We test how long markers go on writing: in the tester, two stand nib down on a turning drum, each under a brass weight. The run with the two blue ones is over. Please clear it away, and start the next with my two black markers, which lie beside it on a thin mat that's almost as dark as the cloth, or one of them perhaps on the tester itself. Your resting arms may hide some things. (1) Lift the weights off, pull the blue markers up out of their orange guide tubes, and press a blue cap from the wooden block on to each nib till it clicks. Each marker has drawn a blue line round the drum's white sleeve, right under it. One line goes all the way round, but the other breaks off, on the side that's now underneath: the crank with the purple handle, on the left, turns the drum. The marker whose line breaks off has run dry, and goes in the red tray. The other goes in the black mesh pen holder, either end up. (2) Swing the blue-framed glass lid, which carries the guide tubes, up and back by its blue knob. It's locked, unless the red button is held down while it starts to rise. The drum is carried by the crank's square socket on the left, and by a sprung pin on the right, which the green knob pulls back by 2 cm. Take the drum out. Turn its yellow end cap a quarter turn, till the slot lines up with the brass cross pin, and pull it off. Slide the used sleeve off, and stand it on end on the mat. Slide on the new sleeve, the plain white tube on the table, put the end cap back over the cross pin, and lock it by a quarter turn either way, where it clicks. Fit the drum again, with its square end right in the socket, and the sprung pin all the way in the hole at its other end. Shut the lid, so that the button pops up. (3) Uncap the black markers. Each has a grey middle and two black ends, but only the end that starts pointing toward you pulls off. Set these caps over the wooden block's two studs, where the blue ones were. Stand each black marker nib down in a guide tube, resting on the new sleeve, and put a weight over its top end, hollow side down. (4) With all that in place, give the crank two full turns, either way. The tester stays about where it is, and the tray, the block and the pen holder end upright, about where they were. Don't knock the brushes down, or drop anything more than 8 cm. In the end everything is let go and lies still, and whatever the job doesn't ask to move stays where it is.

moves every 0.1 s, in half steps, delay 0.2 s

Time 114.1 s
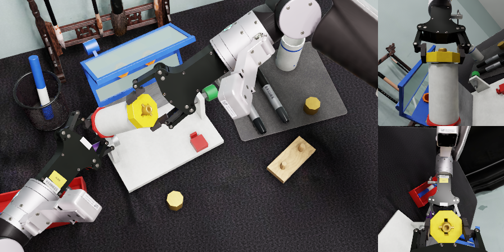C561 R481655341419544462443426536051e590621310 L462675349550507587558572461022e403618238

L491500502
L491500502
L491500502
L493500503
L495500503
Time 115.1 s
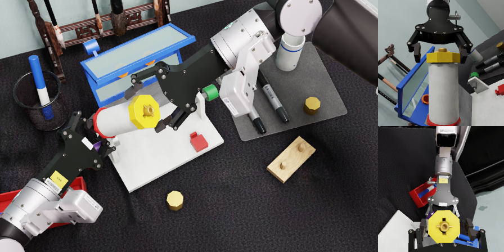C561 R482654342419544461443427536065e590621310 L463675349550507586557572461022e403618238

R562532550502518500500 L504504501490496506490
R560562557502526500500 L508508502481492512490
R570598562498532500500 L520510501469488519490
R573608566498534501500 L526514502457484525490
R577612567498534500500 L535508500454484528490
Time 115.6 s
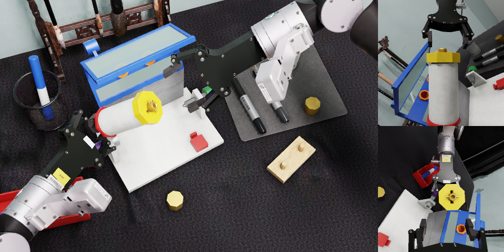C561 R496660354414544473449425542065e598622308 L463677350544520587555571456022e402615238

R573608565498534500500 L536506504454484530490
R563594556498530500500 L542504506454486528490
R556584548498528500500 L541506508454486528490
R531568534500520500500 L539506509457486527490
R515560524498514500500 L535506510459486527490
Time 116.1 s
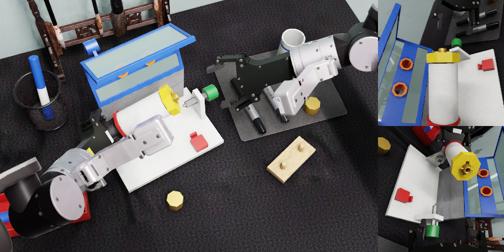C561 R512683371410543499463424554065e600630304 L468683350518565574547560435022e406607248

R481546512498508501500 L528504511468488523490
R459540507 L524502510473492518490
R457530498 L515504508481494512490
R469520499 L508502508488496509490
R487506503 L502504500493498504490
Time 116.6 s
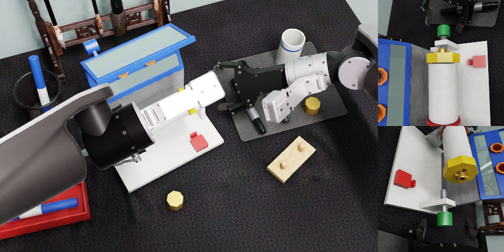C561 R511695376410543507468425557065e593634304 L474686351496587549545546423022e421602266

R496502501
hold
hold
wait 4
R500502500500500500460
R500502500500500500460
